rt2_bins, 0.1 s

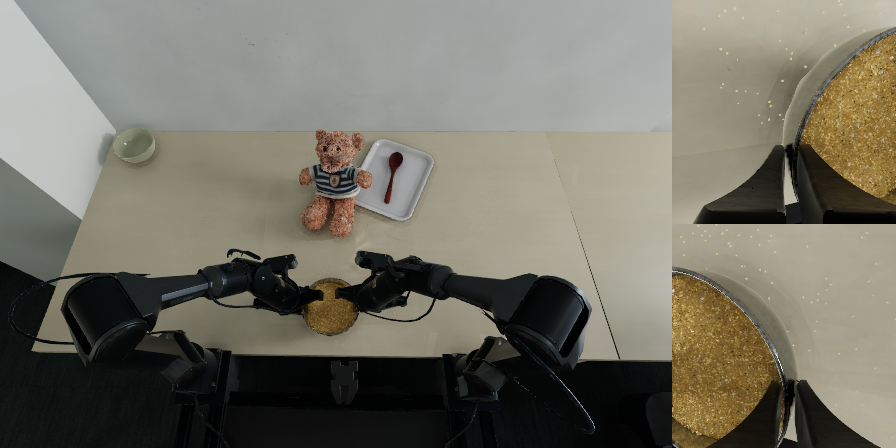R 137 -55 72, -3 35 -94, 0 -94 -35, 8. L 130 82 67, -3 -35 -94, 3 -94 35, 7. Camera -96 -18 920, 47 2 -88, 2 -100 -2

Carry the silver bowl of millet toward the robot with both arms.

0 128 128 128 128 128 127 255 127 128 128 128 128 128 255
